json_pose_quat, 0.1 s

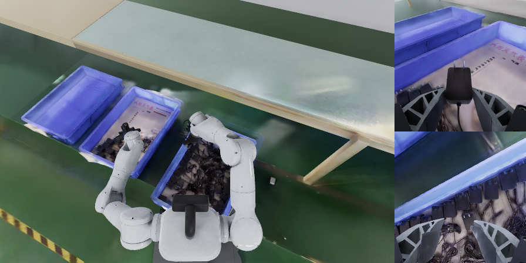R 494 12 153, 2 20 -98, 58 -80 -15, 43. L 588 432 171, 66 48 -58, 52 -85 -11, 32. Camera -118 -21 1251, 55 0 -84, 1 -100 1
{"right": {"position": [0.494, 0.012, 0.153], "rotation": [0.094, -0.947, -0.304, -0.043], "gripper": 0.043}, "left": {"position": [0.588, 0.432, 0.171], "rotation": [0.173, -0.862, -0.215, -0.426], "gripper": 0.032}}

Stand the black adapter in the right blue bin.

{"right": {"position": [0.510, 0.029, 0.185], "rotation": [0.125, -0.964, -0.227, -0.062], "gripper": 0.046}, "left": {"position": [0.567, 0.376, 0.188], "rotation": [0.172, -0.865, -0.135, -0.452], "gripper": 0.019}}
